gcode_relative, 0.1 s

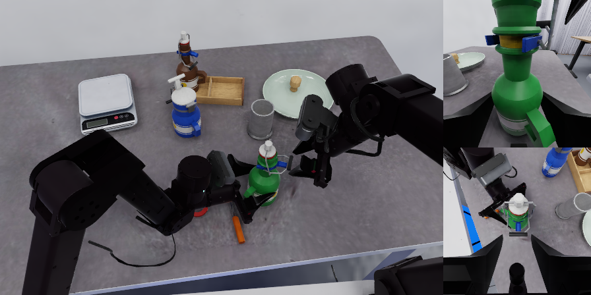R 253 -170 160, 18 47 -86, 93 -36 -1, 53. L 276 -116 56, 25 -94 -22, -97 -26 -1, 70. Camera -117 14 717, 60 -6 -80, -10 -100 0

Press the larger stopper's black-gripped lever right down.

T1 G91 G1 X1.0 Y1.1 Z-1.8 A0.0 B0.0 C0.0 S53.9
T2 G91 G1 X0.0 Y0.0 Z0.0 A0.0 B0.0 C0.0 S28.8
